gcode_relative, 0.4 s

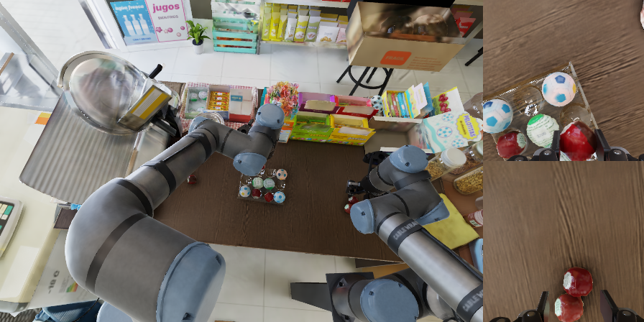R 331 -396 68, 0 0 -100, -27 -96 0, 52. L 459 -49 82, 0 1 -100, 85 -53 -1, 36. Camera 67 48 939, 43 -3 -90, -3 -100 2

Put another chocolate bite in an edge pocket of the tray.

T1 G91 G1 X0.1 Y1.2 Z0.0 A0.0 B-0.4 C0.3 S52.1
T2 G91 G1 X0.4 Y-0.2 Z-0.2 A0.0 B0.0 C0.0 S18.1
